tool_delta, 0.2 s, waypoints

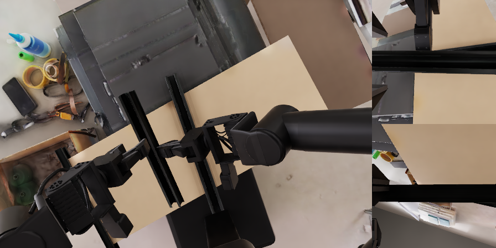R -71 727 -73, -86 47 -20, -37 -84 -41, 3. L -136 666 -60, 36 83 42, -86 48 -20, 65. Camera 910, -2 100 -1, 100 2 0

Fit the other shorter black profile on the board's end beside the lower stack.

R500500500500500500497 L500498499500500500501
